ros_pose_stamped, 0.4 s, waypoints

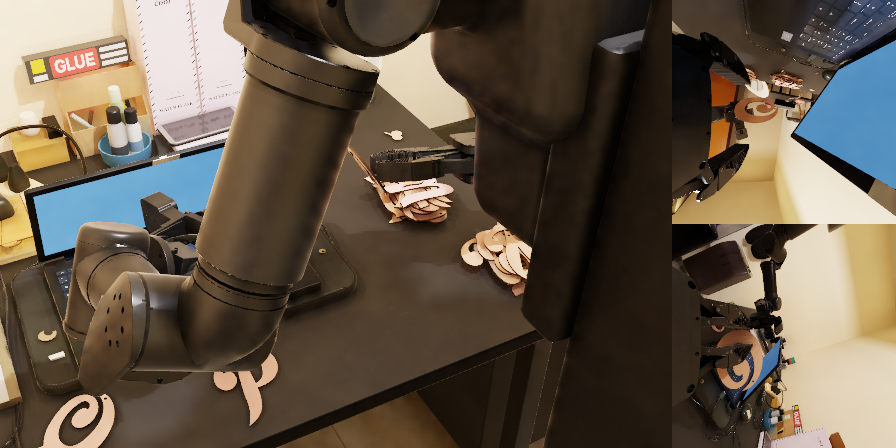R 327 -9 208, 25 97 2, 92 -23 -33, 27. L 351 83 197, 36 -93 -5, 14 0 99, 105. Camera -487 483 838, 70 -37 -61, -46 -89 0
right_pose: {position: {x: 0.3272, y: -0.0094, z: 0.2083}, orientation: {x: -0.617, y: -0.331, z: -0.484, w: 0.525}}
right_gripper: {position: 0.0270}
left_pose: {position: {x: 0.3507, y: 0.0835, z: 0.1972}, orientation: {x: 0.701, y: 0.179, z: 0.082, w: 0.686}}
left_gripper: {position: 0.1052}

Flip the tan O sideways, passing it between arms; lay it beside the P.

right_pose: {position: {x: 0.3140, y: -0.0113, z: 0.2247}, orientation: {x: -0.555, y: -0.301, z: -0.510, w: 0.584}}
right_gripper: {position: 0.0000}
left_pose: {position: {x: 0.3562, y: 0.0553, z: 0.2036}, orientation: {x: 0.657, y: 0.191, z: 0.061, w: 0.727}}
